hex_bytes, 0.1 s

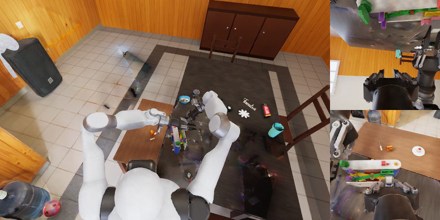R 164 1014 707, -51 86 -5, -11 0 99, 24. L 218 899 591, 96 28 -5, 3 8 100, 28. Camera 1162, 2 77 63, 100 -2 0

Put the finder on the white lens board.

7FB7E37FD800800800FFF800800800800800800ABA
